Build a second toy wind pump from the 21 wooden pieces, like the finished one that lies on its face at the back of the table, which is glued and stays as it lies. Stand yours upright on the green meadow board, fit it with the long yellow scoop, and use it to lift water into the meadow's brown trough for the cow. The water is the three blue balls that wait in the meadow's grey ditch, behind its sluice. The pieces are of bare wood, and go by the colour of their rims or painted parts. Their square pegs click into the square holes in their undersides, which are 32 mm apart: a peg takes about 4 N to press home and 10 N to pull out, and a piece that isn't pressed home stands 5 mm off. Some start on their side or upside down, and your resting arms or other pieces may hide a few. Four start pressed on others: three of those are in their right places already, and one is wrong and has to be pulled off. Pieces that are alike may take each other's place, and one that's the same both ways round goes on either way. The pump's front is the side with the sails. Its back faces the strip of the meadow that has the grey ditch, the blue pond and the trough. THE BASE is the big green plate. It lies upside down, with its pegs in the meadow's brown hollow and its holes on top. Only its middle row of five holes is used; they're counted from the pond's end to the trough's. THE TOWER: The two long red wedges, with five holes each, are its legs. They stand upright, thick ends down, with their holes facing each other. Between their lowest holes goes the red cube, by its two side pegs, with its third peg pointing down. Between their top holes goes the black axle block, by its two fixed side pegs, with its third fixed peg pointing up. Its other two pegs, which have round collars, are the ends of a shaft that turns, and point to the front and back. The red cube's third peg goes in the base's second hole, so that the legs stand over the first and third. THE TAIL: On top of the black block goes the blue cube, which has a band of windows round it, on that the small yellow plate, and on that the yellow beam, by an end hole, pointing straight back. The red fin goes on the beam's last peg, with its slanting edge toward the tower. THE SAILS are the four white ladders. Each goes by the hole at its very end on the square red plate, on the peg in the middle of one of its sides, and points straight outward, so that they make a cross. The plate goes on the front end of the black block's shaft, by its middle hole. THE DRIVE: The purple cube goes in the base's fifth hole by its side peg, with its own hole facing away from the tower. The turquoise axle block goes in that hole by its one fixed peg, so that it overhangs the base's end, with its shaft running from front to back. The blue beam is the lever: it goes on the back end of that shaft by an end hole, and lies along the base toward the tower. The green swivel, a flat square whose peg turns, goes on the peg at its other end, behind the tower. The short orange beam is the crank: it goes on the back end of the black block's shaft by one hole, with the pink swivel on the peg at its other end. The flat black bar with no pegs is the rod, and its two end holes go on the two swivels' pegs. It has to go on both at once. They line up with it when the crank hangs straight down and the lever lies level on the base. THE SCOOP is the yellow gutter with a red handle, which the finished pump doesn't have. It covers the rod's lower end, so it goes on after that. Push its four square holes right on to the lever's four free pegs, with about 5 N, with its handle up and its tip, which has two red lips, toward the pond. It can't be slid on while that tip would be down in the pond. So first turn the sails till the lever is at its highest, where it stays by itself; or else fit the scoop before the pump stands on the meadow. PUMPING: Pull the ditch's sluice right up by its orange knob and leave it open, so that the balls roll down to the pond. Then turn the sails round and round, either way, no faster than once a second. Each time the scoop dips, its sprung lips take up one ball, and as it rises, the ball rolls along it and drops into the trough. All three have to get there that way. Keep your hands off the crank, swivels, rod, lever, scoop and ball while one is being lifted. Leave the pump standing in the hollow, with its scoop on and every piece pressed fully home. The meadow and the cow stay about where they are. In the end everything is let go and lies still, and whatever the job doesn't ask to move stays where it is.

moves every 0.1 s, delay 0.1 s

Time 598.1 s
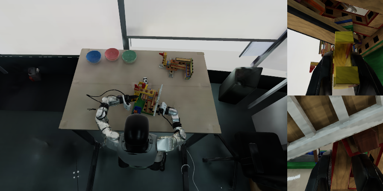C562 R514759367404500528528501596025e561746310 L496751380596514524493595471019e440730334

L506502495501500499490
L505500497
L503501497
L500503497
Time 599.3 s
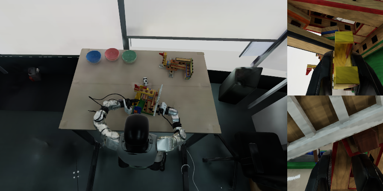C562 R514759367404500528528501596025e561746310 L498755375596514523494595471019e436732331

hold
hold
hold
hold
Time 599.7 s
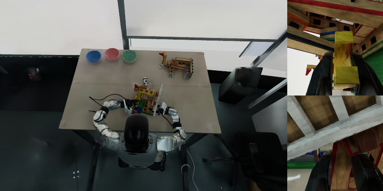C562 R514759367404500528528501596025e561746310 L498756374596514524494596471019e436733330

hold
hold
L500500499
L501500499
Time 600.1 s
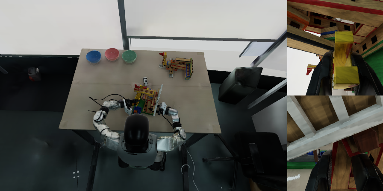C562 R514759367404500528528501596025e561746310 L498756375596513524494596472019e436733330

L502500499
L502500499
L502500499
L502499499
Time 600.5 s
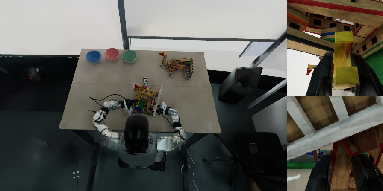C562 R514759367404500528528501596025e561746310 L498756374596513524494596472019e436733330

L502499499
L502499498
L502499498
L503498497
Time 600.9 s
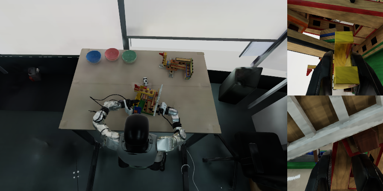C562 R514759367404500528528501596025e561746310 L499756374596514524493596472019e435733330

L504498497
L504498497
L504499497
L503499497
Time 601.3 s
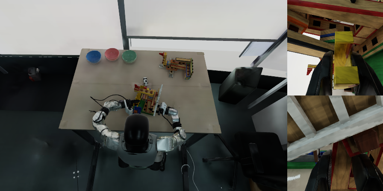C562 R514759367404500528528501596025e561746310 L499756374596514525493596472019e435733329

L503499497
L503499497
L503499497
L502499497
L502499497
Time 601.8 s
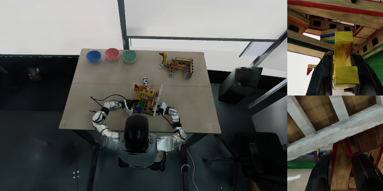C562 R514759367404500528528501596025e561746310 L499755374596514525494596472019e435733329

L502499498
L502499498
L502499498
L502499498
L502500498
L502500498
L501499499
hold
R499500499 L502500498501502500490
R498499499500499500490 L503501496502503501490
R498499498 L503501496502502501490
R498499499 L505501496
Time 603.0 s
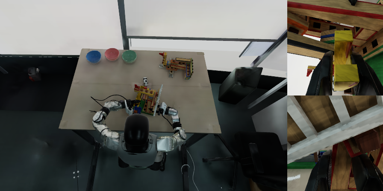C562 R514759367404500528528501596025e561746310 L500756373596514524493596473019e435733330

R497499499500498500490 L507500495500502500490
R496499498 L506500496500502500490
R495499498501498501490 L507499495
R494498498501497501490 L507499494500503499490
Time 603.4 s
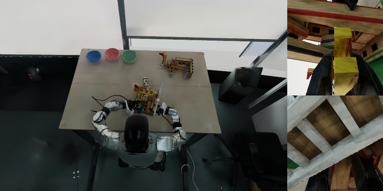C562 R514759367404501528528501596025e561746310 L501756372596514523493596473019e435733330

R493498497501497501490 L509498492500504499490
R500500500500500500490 L500500500500500500490
L500500500
hold
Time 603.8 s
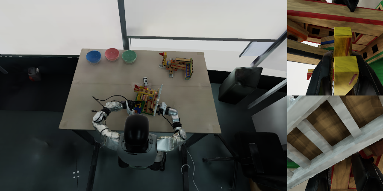C562 R514759367404500527527501596025e561746310 L502756372597514522493596473019e435733330

hold
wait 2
L499501501
L497501503
L497502504500500500516
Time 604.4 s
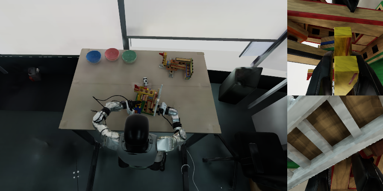C562 R514759367404500527527501596025e561746310 L502756372597513522493596473019e436734330

L498502503500499501516
L497502504501498502512
L490505511501494504500
L490506511501494504500
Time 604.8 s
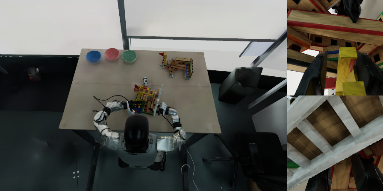C562 R514759367404500527527501596025e561746310 L504754370598510517495596473033e436734330

L491506511501494504500
L493505508500496503500
L487503505
L480502505
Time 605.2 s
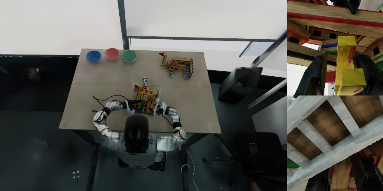C562 R514759367404500527527501596025e561746310 L501756372597513521493596473033e436733330

L484500503
L486500502
L486500501
L485499502
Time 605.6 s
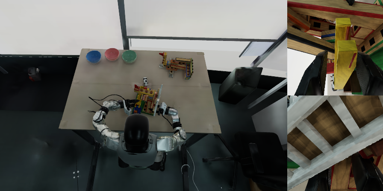C562 R514759367404500527527500596025e561746310 L496756373597513522493596473033e435732330

L487499502
L489499502
L490500502
L490500502
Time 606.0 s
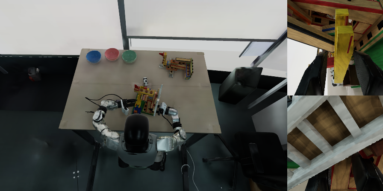C562 R514759367404500527527500596025e561746310 L492755374597513521493596473033e435732330

L490499502
L493499501
L496499501
hold
